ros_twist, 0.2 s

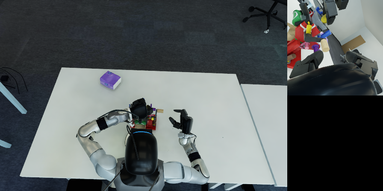R 311 -174 196, 60 80 -1, 44 -32 84, 44, tips -16 57 131, -17 111 128, -50 43 60. L 346 0 210, 79 -6 -61, -8 -100 0, 52, tips 11 52 126, 12 114 133, 45 40 55. Camera -152 3 1053, 56 -1 -83, 2 -100 3

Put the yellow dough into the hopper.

right_twist: {linear: {x: 0.000, y: 0.000, z: 0.000}, angular: {x: 0.00, y: 0.00, z: 0.00}}
right_gripper: {position: 0.042}
right_thumb: {thumb_x: 0.000, thumb_y: 0.000, thumb_z: 0.000}
right_index: {index_x: 0.000, index_y: 0.000, index_z: 0.000}
right_middle: {middle_x: 0.000, middle_y: 0.000, middle_z: 0.000}
left_twist: {linear: {x: -0.005, y: 0.001, z: -0.013}, angular: {x: 0.00, y: 0.00, z: 0.00}}
left_gripper: {position: 0.046}
left_thumb: {thumb_x: 0.000, thumb_y: 0.000, thumb_z: 0.000}
left_index: {index_x: 0.000, index_y: 0.000, index_z: 0.000}
left_middle: {middle_x: 0.000, middle_y: 0.000, middle_z: 0.000}
